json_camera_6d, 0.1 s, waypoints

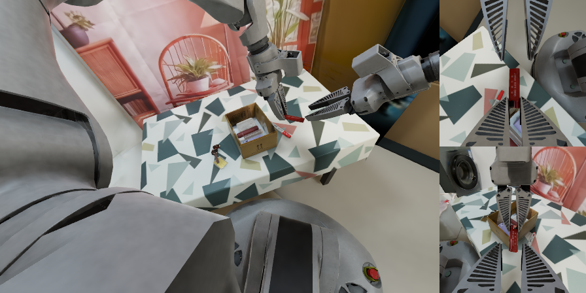R 291 -109 556, -52 19 83, 45 -77 46, 40. L 222 -114 625, 48 63 61, -45 77 -45, 21. Base. Head 25 54. Camera 643, -22 -59 -78
{"right": {"position": [0.291, -0.109, 0.556], "rotation": [-0.725, -0.611, -0.317, 0.448, -0.768, 0.457], "gripper": 0.040}, "left": {"position": [0.222, -0.114, 0.625], "rotation": [0.758, 0.060, -0.649, -0.447, 0.773, -0.450], "gripper": 0.021}, "base": [0.000, 0.000, 0.000], "head": [0.436, 0.942]}

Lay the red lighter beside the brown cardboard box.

{"right": {"position": [0.291, -0.109, 0.556], "rotation": [-0.719, -0.617, -0.320, 0.449, -0.764, 0.464], "gripper": 0.042}, "left": {"position": [0.223, -0.114, 0.625], "rotation": [0.755, 0.064, -0.652, -0.450, 0.774, -0.446], "gripper": 0.015}, "base": [0.000, 0.000, 0.000], "head": [0.436, 0.935]}
